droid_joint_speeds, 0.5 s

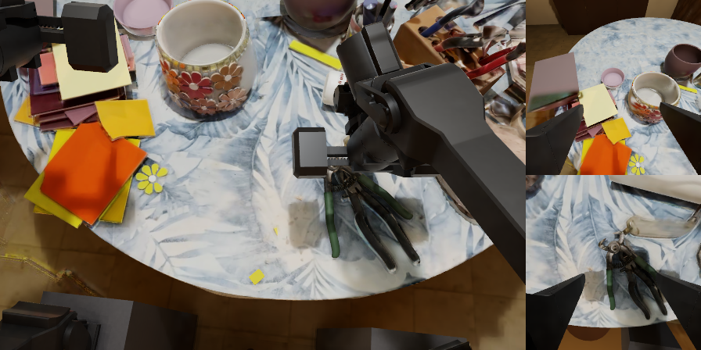R joints 24 91 70 -60 0 17, 281 -123 107, 13 7 -99, 13 -99 -5, 86. L joints -1 70 74 -44 -1 -1, 353 247 282, 77 1 -64, 0 -100 -1, 86. Camera 50 -20 678, 34 4 -94, 10 -99 0

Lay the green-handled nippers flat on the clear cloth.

[0.14, 0.09, -0.04, -0.09, 0.01, 0.11, 0.00, 0.00, 0.00, 0.00, 0.00, 0.00, 0.00, 0.00]
